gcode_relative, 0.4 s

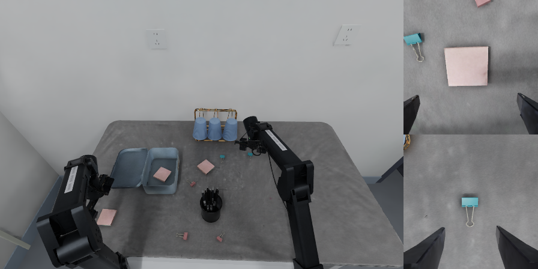R 541 -197 84, 38 -9 -92, -19 -98 2, 49. L 229 434 108, -4 12 -99, 100 -7 -5, 94. Camera -121 15 854, 71 4 -71, 3 -100 -2

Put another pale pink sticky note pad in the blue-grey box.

T1 G91 G1 X0.0 Y0.0 Z0.0 A0.0 B0.0 C0.0 S49.6
T2 G91 G1 X-18.5 Y16.5 Z-9.2 A0.4 B-1.1 C1.1 S93.6
